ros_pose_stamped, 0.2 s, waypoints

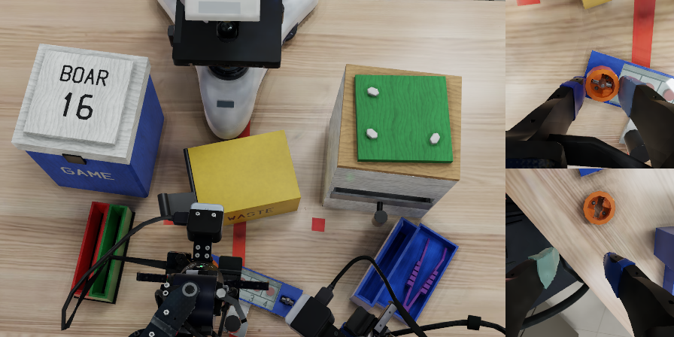R 108 -128 40, 16 22 -96, 81 -59 0, 40. L 211 43 31, 35 -1 -94, -4 -100 0, 28. Camera 58 -25 903, 33 1 -94, 4 -100 0
right_pose: {position: {x: 0.1081, y: -0.1277, z: 0.0401}, orientation: {x: -0.883, y: -0.449, z: -0.121, w: 0.063}}
right_gripper: {position: 0.0405}
left_pose: {position: {x: 0.2112, y: 0.0427, z: 0.0306}, orientation: {x: 0.984, y: -0.022, z: 0.175, w: 0.002}}
left_gripper: {position: 0.0282}

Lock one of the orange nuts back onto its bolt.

right_pose: {position: {x: 0.1075, y: -0.1283, z: 0.0398}, orientation: {x: -0.883, y: -0.449, z: -0.120, w: 0.063}}
right_gripper: {position: 0.0402}
left_pose: {position: {x: 0.2105, y: 0.0414, z: 0.0300}, orientation: {x: 0.977, y: -0.124, z: 0.173, w: 0.024}}
left_gripper: {position: 0.0000}
